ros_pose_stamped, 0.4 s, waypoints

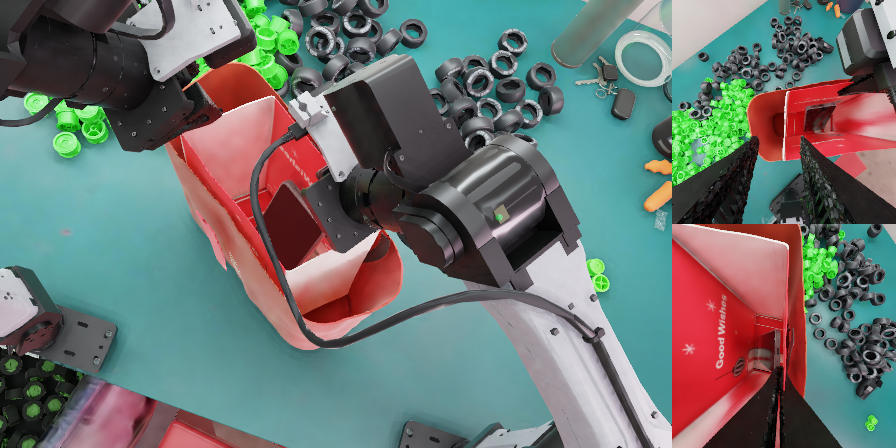R 212 -2 318, 25 37 -89, 82 -57 -1, 3. L 229 136 388, 43 -38 -82, -69 -72 -3, 45. Camera 5 1 853, 31 -4 -95, 30 -95 13
right_pose: {position: {x: 0.2120, y: -0.0025, z: 0.3180}, orientation: {x: -0.864, y: -0.448, z: -0.200, w: 0.112}}
right_gripper: {position: 0.0030}
left_pose: {position: {x: 0.2291, y: 0.1361, z: 0.3884}, orientation: {x: 0.883, y: -0.360, z: 0.285, w: 0.102}}
left_gripper: {position: 0.0452}

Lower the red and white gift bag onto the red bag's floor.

right_pose: {position: {x: 0.2118, y: 0.0017, z: 0.3410}, orientation: {x: -0.855, y: -0.442, z: -0.237, w: 0.136}}
right_gripper: {position: 0.0000}
left_pose: {position: {x: 0.2293, y: 0.1364, z: 0.3880}, orientation: {x: 0.883, y: -0.360, z: 0.283, w: 0.099}}
left_gripper: {position: 0.0440}
